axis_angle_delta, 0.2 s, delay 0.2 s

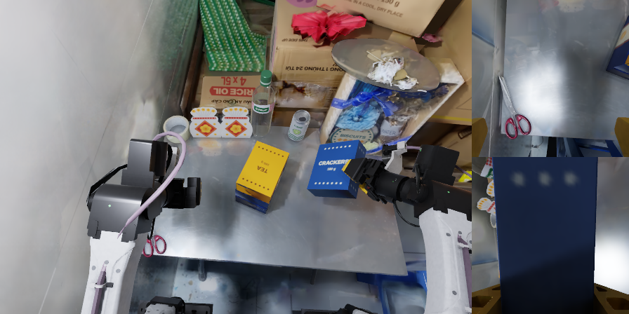R 354 -228 239, 56 51 -65, -19 -68 -70, 48. L 278 222 287, 47 3 -88, 2 -100 -2, 93. Camera 53 52 866, 47 3 -88, 5 -100 -1

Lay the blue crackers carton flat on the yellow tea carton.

right position: 0.2 8.0 0.2; rotation: 0.97 -0.25 -0.05 28.4; gripper: 3.8
left position: 0.0 0.0 0.0; rotation: 0.07 0.55 -0.83 0.1; gripper: 9.4
